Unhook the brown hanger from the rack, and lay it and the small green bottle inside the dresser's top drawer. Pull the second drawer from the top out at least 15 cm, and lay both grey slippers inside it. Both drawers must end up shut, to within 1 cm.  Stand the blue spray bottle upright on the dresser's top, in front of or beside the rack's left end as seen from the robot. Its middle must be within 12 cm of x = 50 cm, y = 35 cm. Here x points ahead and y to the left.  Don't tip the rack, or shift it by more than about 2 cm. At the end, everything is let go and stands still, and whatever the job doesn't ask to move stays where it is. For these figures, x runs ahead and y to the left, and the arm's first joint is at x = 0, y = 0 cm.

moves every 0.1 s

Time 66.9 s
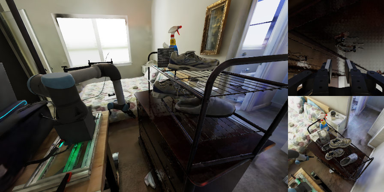C525 R465671477578541452517413454022

hold
hold
R507504499
R523510495
R537514489
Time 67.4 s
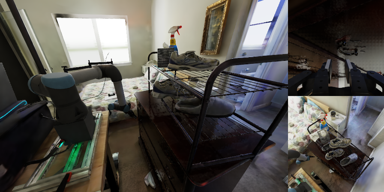C525 R470673476578541452517413454022

R534512488
R519506492
R505502497
hold
hold
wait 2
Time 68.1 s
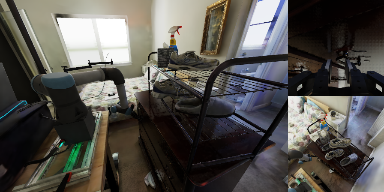C525 R477676474578541452517413454022

R500501499500500500487
R500501499500500500487
R500501500500500500488
R500502501
R500503501
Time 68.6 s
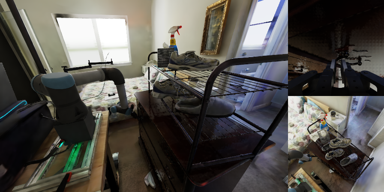C525 R477676474578540452517413454009

R500503501
R494502499499500502500
R488501497499500504500
R483501495499500505500
R482502495499500506500
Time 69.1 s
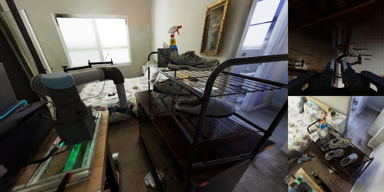C525 R473676472576542451520413455009

R481502495498500506500
R481501495498500507500
R481501495498500506500
R482501495499500506500
R482501495498500506500
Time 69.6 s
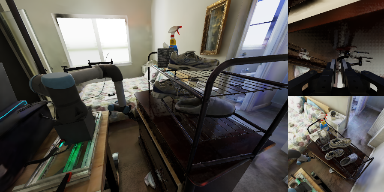C525 R466676470573547450527413458009

R481501495498500507500
R481501495498500507500
R481501495499500506500
R480500495499500506500
R480500495498500506500
